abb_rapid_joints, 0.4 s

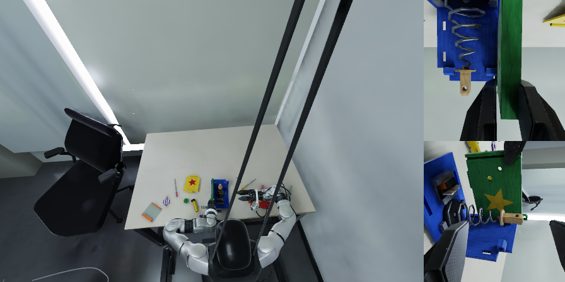R joints -76 -63 83 40 -37 -74 -39, 303 -99 139, 17 95 -26, 13 24 96, 59. L joints -65 58 -81 -42 91 4 -78, 300 62 113, 89 -11 -44, 12 99 -1, 13. Camera -77 75 1094, 65 -4 -76, -9 -100 -2
T_ROB_R: MoveAbsJ [-75.8,-62.7,83.2,40.4,-37.5,-74.1,-38.7], vmax, fine, tool0;
T_ROB_R: g_MoveTo 58.8;
T_ROB_L: MoveAbsJ [-64.8,58.0,-80.9,-41.6,90.6,4.0,-78.0], vmax, fine, tool0;
T_ROB_L: g_MoveTo 12.9;

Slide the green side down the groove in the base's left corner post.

T_ROB_R: g_MoveTo 58.6;
T_ROB_L: MoveAbsJ [-64.6,58.4,-81.1,-42.3,89.6,3.7,-77.4], vmax, fine, tool0;
T_ROB_L: g_MoveTo 0.0;
